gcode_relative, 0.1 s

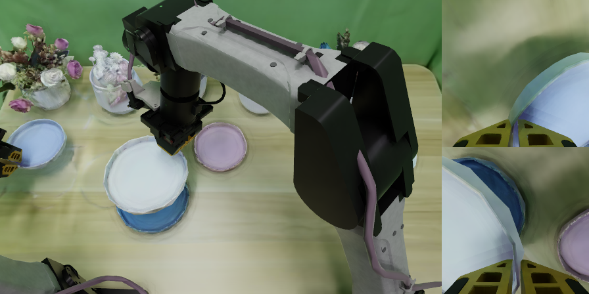R 265 96 101, -19 16 -97, 77 -59 -25, 4. L 246 410 59, 24 -11 -96, 90 -35 27, 2. Camera 1 2 589, 48 2 -88, 3 -100 -1

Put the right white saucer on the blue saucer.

T1 G91 G1 X0.0 Y0.1 Z0.9 A-0.2 B-0.1 C0.1 S0.0
T2 G91 G1 X0.0 Y0.0 Z0.0 A0.0 B0.0 C0.0 S0.0
